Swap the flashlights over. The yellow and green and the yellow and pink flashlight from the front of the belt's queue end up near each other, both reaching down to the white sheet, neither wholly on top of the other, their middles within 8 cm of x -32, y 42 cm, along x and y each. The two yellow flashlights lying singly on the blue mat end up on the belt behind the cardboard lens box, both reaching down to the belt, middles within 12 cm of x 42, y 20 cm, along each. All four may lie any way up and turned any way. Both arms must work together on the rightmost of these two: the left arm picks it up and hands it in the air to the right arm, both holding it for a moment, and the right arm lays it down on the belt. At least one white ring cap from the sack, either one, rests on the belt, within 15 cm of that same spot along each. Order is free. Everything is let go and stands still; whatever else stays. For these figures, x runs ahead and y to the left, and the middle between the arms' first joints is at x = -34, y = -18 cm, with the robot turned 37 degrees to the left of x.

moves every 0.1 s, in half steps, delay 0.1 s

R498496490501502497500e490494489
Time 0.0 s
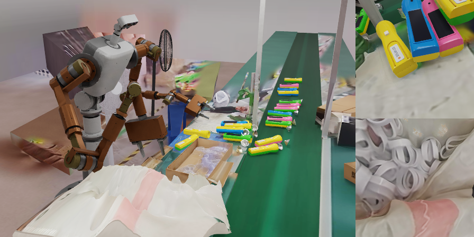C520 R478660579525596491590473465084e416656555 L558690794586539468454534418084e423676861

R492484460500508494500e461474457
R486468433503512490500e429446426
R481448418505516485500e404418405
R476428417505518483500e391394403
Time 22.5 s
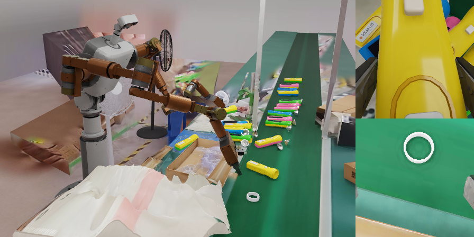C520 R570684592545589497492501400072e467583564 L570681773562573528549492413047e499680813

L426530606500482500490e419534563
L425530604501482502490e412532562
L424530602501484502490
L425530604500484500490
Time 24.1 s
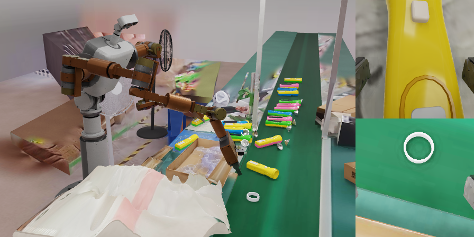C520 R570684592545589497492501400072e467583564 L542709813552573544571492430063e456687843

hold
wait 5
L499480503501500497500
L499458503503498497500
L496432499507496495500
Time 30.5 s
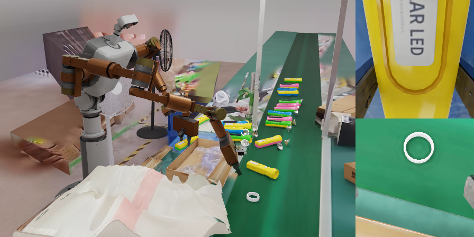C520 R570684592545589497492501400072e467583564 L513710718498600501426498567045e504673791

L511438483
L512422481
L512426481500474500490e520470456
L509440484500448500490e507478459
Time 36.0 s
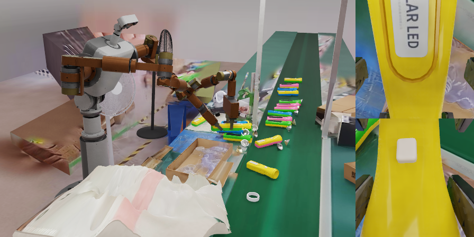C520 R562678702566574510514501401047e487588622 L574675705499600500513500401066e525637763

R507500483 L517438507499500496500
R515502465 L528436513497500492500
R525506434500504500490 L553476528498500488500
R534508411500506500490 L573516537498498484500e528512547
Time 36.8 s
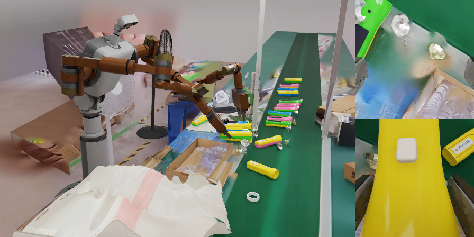C520 R573680673567574506508501400047e485588604 L597671716519598496514494401066e533638774

R546510379500506500490 L576534545498498482500
R546510379500508500490 L578536544498498482500
R545510377500508500490 L578536544497498480500
R546510379500508500490 L578534544496498478500
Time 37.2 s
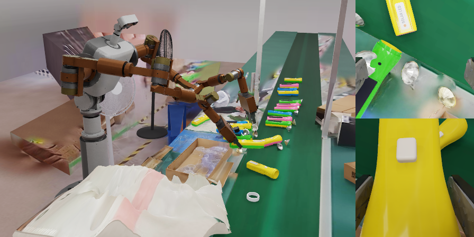C520 R583682648567574503504500400047e482589592 L613678725533594494514489402066e535643784

R546510379500508500490 L573534544497498480500
R544510382500508500490 L573534542498498482500
R541520385500508500490e484534468 L562530537499498485500
R539530390500508500490e488544479 L552524532498498490500
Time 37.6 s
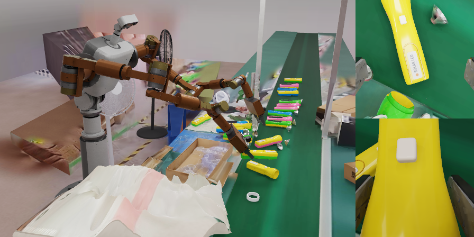C520 R593684623567574499499499400047e479594586 L628684733546589493514485402066e535646791

R526562420503508501490 L537516521500498494500
R518586451503508501490 L526512514501500496500
R507592472 L513506508
R502584493500502500490 L503502503
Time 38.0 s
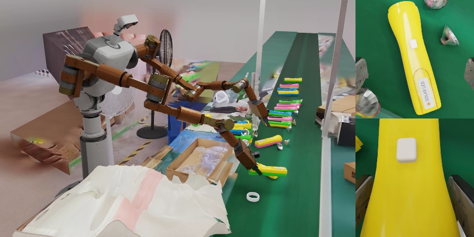C520 R597699609567574496494500400047e478605586 L634687736549587493513484402066e536647793

R499560498
R499540503
R499528503
R500526500
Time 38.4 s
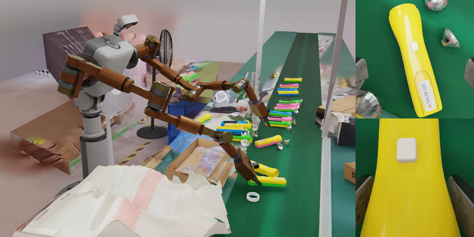C520 R597709609567574496493500400047e478612591 L634687736549587493513484402066e536647794

R500516500500500500514
R499504503500500500514
R500500500500500500506
hold
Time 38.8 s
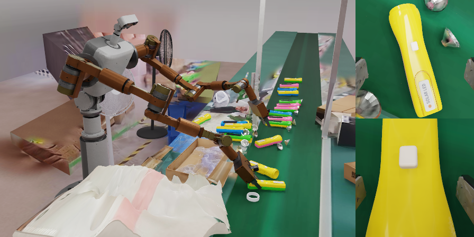C520 R597711609567574496493500400061e478614592 L634687736549587493513484402066e536647794

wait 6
R498484501 L506518498
R496466501 L512536498
R496438499 L519556500
R494420496 L524570496502502499500
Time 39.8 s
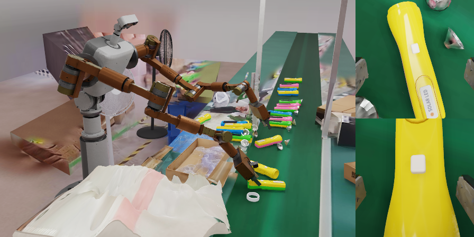C520 R596705611567574496494501400061e478608588 L637694736549587493513484402066e536646793

R480402499 L519564495
R464396500 L515550495
R447414500500500500509 L518544496
R434440500500500500509 L517544494
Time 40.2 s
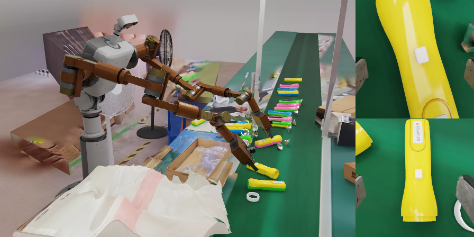C520 R589685612567574497494501400067e475594578 L640707736549587493513485402066e535645789

R444466499497500499506 L514540493
R459482498 L512536493
R478494499 L508520497500500500462
R496498499 L501502497500500500462
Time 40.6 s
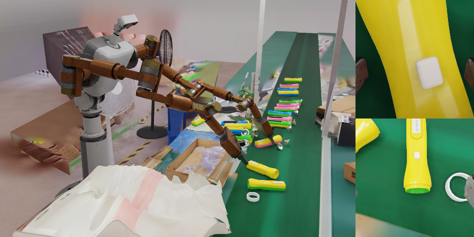C520 R579681612567574496494500400073e472586571 L643713734549587493513485402052e535642785

L500498500500500500477e501494491
L498496501500500500478
L500498500500500500478e502494495
Le502496499
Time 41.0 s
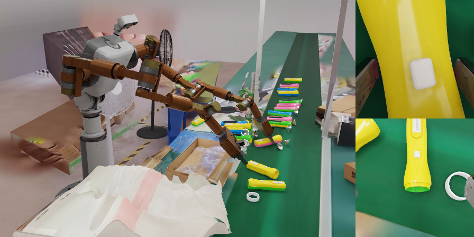C520 R579681612567574496494500400073e472586570 L643713735549587493513485402051e535642784

hold
hold
hold
L503478501
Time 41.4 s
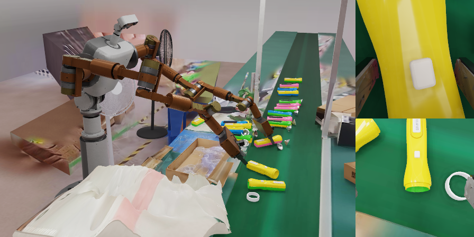C520 R579681612567574496494500400073e472586570 L642713734549587493513485402051e536642785

L505458502
L511428507
L512408509
L511418507
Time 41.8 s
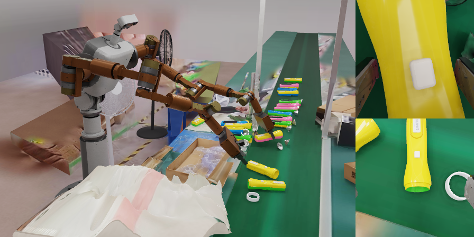C520 R579681612567574496494500400073e472586570 L644700736549587494513486402051e537641787

L510440503
L505470502
L503492501
hold
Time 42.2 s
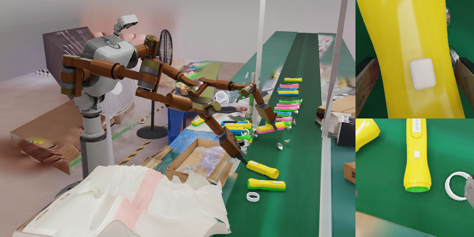C520 R579681612567574496494500400073e472586570 L645692736549587493513485402051e539639788

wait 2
L484490510500498500490
L471478521500496500490
L450464539501492502490
L434452554501490502490
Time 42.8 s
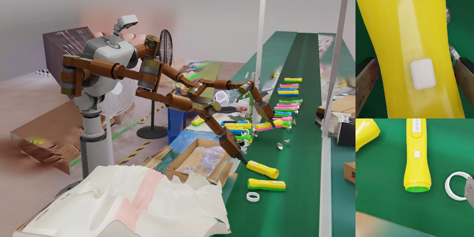C520 R579681612567574496494500400073e472586570 L639687740549587495516485402051e538644794

L419450565500488500490
L408456576500486500490
L401474578502486499490
L399486579502486499490
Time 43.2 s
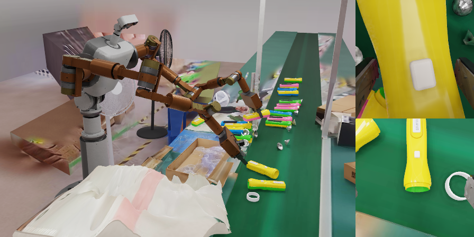C520 R579681612567574496494500400073e472586570 L621677755550587500525485404051e531656806

L397506580501486502490
L398518582501486502490e436566547
L398530582501486502490e427566546
L398534577500486500490
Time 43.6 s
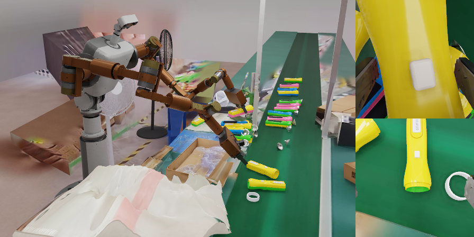C520 R579681612567574496494500400073e472586570 L599679772549587505535486408051e520668817

L398536577500486500490
L396536578501486502490
L397534580501486502490
L396534578500486500490
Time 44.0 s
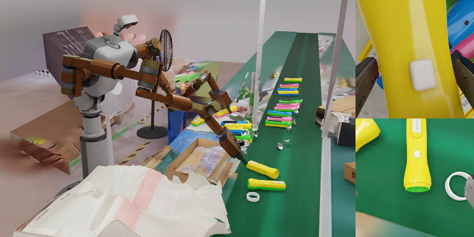C520 R579681612567574496494500400073e472586570 L578685788548587510545486412051e502678828

L405546573503486501490e394540547
L412558568503486501490e386534543
L441570543501490502490
L466580523501492502490
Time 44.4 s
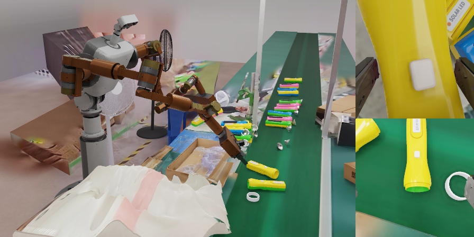C520 R579681612567574496494500400073e472586570 L561697801546587516553487416051e484685837

L486562509
L493544505
L498530501
L498526501e475506496
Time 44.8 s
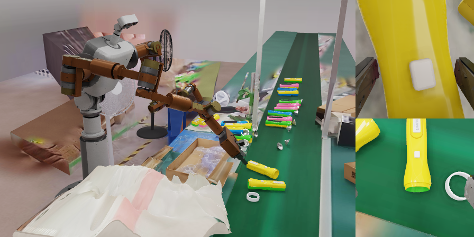C520 R579681612567574496494500400073e472586570 L559706802546587517555487418051e475686841

L498514501500500500516e483504493
L500504500498500501516
L500500500500500500507
hold
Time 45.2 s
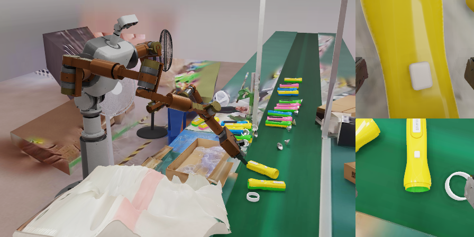C520 R579681612567574496494500400073e472586570 L559709802546587517555487418066e473687841

hold
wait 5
L499484503
L498466505
L498438505
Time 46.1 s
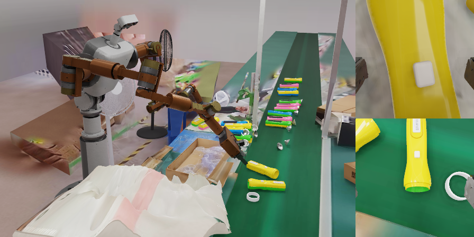C520 R579681612567574496494500400073e472586570 L559706803546587517555487418066e475686840

L496414506
L497406492500500500505
L500410481500498500505e566492429
L502432476500498500505e552492432
